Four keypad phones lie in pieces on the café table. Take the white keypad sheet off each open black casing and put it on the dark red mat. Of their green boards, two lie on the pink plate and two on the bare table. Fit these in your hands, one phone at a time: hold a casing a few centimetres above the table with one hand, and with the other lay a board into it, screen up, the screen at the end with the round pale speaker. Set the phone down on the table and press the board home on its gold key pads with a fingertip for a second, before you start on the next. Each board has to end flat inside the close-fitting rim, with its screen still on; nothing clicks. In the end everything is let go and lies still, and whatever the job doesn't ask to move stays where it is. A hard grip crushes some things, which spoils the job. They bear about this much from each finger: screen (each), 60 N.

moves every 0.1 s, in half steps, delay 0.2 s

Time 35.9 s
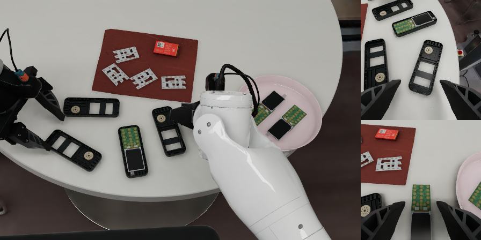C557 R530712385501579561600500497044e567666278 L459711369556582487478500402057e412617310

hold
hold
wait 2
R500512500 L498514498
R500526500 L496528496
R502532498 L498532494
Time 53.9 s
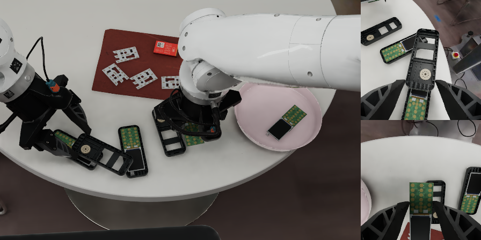C557 R521702371500600509403502475032e570591322 L472708362555582483470500405044e409616309

R397486447504428498500
R397486449506430498500
R408500464504444498500
R417512478502458498500
R448518494502480498500
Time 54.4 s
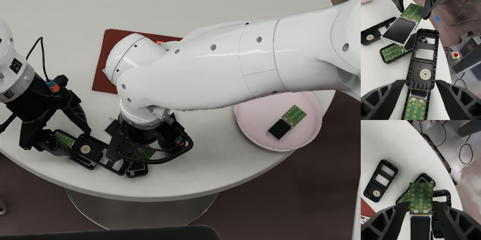C557 R496699358494599513439507421032e560588324 L472708362555582483470500405044e409616309

R472516500500494500500e456496503
R490510503e472490500
hold
hold
hold
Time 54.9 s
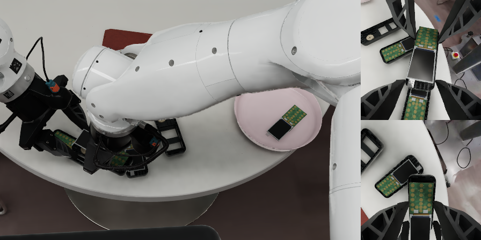C557 R484702356493599513455508411032e549589326 L472708362555582483470500405044e409616309

hold
R500506500
R500512502
R500516500
R500514500e482496499
R500508496e482490499
R500500498
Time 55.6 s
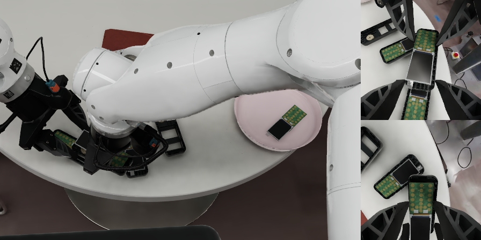C557 R484704356492599513454508411032e548590326 L472708362555582483470500405044e409616309

R498500494
R496502494
R498502496494498502500
R500504496488498505500
R504504498490500505500
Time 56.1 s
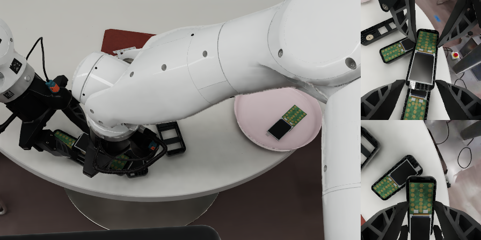C557 R483705356492599512455508411032e546589326 L472708361555582483470500405044e409616309

R508504499492500503500e498492498
R510504497e494488498
R508500499
R504500498
hold
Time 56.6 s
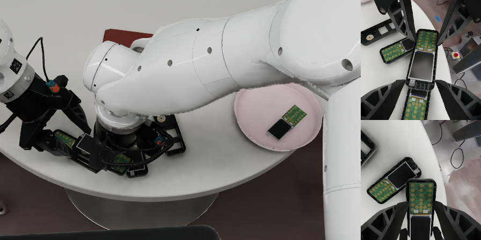C557 R485705356489599506455500411032e546588326 L472708362555582483470500405044e409616309

hold
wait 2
R502500498500500500514
R502500498500500500508
R500498500
R500496502
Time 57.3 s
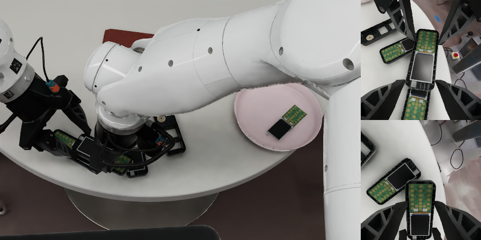C557 R485705355489599505456500410037e546588325 L472708362555582483470500405044e409616309

R508488499 L492504526500486500490
R514480495500502500500 L485508549500472500490
R550480507502524500500e535472492 L472516584500452498490
R581484518502542500500e559474488 L466520608500438498490
R608498530502558500500 L470532592500448500490
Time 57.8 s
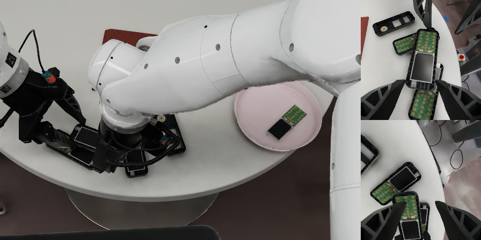C557 R488703355489599506452500412040e549586325 L469709370557582492486500401044e410617309

R612508538504568502500 L483540569500464498490
R618514538504570500500 L496538536498482498490
R616514538502570500500 L501528512
R613514540502570500500 L506514502
R615516542504570500500 L506506500
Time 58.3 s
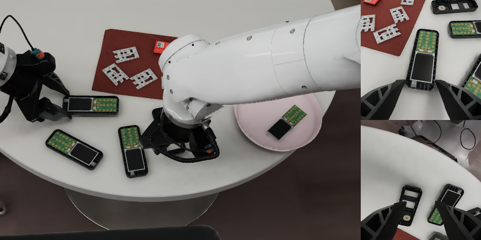C557 R515704364494599514412502452040e566584322 L462716388557582512520500402044e418625311

R615516540504570500500e557530482 L504502498500500500514
R617516540502570500500e553534482 L504502498500500500510
R613516540502570502500 L502502498500500500505
R613516542504570502500
R611516542504570500500
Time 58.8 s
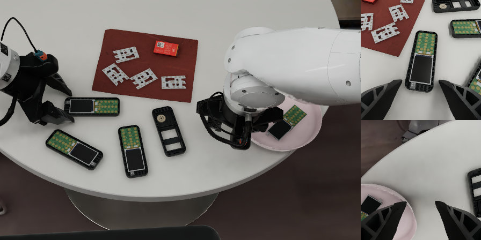C557 R544707375505598518401502515040e579590318 L463718389557582511520500402053e421626311

R611516542504568500500
R588514534502554500500
R570512525502542500500
R533506512502522500500e506522496
R510502503
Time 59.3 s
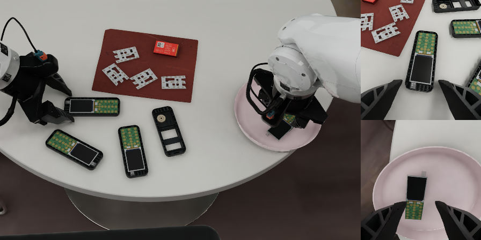C557 R571710385514598515425500567040e583597316 L463718389557582512520500402053e421626311

hold
hold
hold
L498486500
L498472500
L512470505
